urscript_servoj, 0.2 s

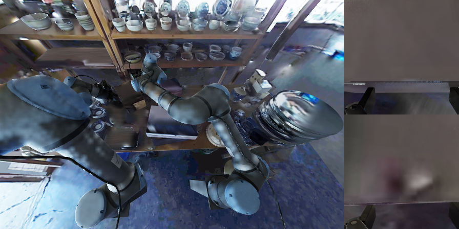R joints -52 -148 -46 -62 113 -84, 728 231 107, -5 45 -89, 84 51 21, 88. L joints -57 -114 -104 -53 55 91, 639 378 104, 30 -49 -82, -85 -52 1, 88. Camera 81 6 760, 52 -6 -85, -5 -100 3
servoj([-0.9041, -2.5752, -0.8046, -1.0743, 1.9761, -1.4584]) # right
rq_move(0) # right
servoj([-0.9964, -1.9968, -1.8155, -0.9215, 0.9622, 1.5858]) # left
rq_move(0) # left

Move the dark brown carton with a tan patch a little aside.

servoj([-0.9033, -2.5720, -0.8102, -1.0714, 1.9786, -1.4584]) # right
servoj([-0.9977, -1.9915, -1.8194, -0.9203, 0.9598, 1.5851]) # left
